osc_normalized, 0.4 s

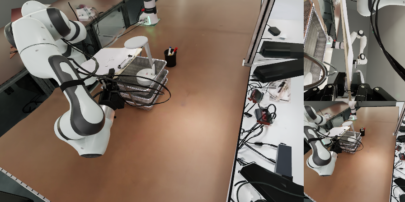R 414 -134 290, -41 90 14, -10 -20 98, 10. Camera 874 -568 739, -37 57 -74, 90 43 -12

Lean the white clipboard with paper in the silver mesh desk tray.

[0.036, 0.062, 0.006, -0.010, -0.001, 0.044, 1.00]
